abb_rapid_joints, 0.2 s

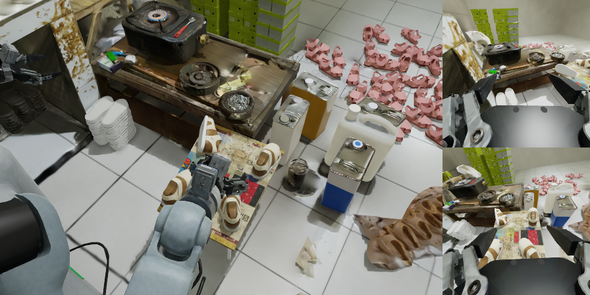R joints -100 45 59 135 62 -41 5, 432 -295 217, 83 23 -50, 22 -97 -9, 101. L joints 99 -63 -73 -135 -37 36 26, 418 335 276, 93 -24 -28, -26 -97 -2, 101. Camera 5 -572 927, 52 35 -78, 56 -83 0
T_ROB_R: MoveAbsJ [-99.9,44.7,59.0,135.2,62.0,-41.0,4.6], vmax, fine, tool0;
T_ROB_R: g_MoveTo 101.4;
T_ROB_L: MoveAbsJ [98.8,-63.1,-73.1,-134.6,-36.9,35.7,26.5], vmax, fine, tool0;
T_ROB_L: g_MoveTo 101.4;

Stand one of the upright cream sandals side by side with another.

T_ROB_R: MoveAbsJ [-95.2,36.0,49.9,135.0,73.2,-41.5,19.1], vmax, fine, tool0;
